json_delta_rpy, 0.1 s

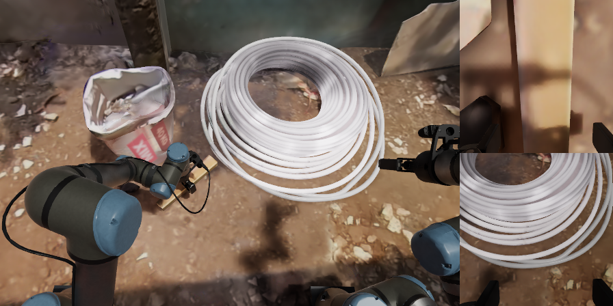R 376 -499 575, 46 -1 -89, -1 -100 1, 88. L 488 131 69, -1 0 -100, -69 -72 1, 88. Camera 56 8 1223, 46 -7 -89, 0 -100 7

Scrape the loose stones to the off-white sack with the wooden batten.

{"left": {"position": {"x": 2.5, "y": 13.4, "z": 18.9}, "rotation": {"roll": 0.0, "pitch": -0.2, "yaw": 1.5}}}
